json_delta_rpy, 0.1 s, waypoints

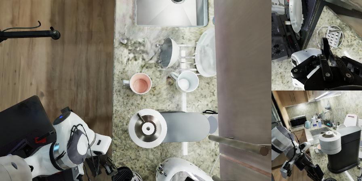R 398 -186 162, 12 -79 -60, -8 60 -80, 16. Camera 566 -32 1132, 6 10 -99, 88 -48 1

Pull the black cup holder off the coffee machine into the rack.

{"arm": {"position": {"x": -1.2, "y": -44.6, "z": 4.9}, "rotation": {"roll": 4.6, "pitch": 1.2, "yaw": -10.7}, "grip": 0.00}}
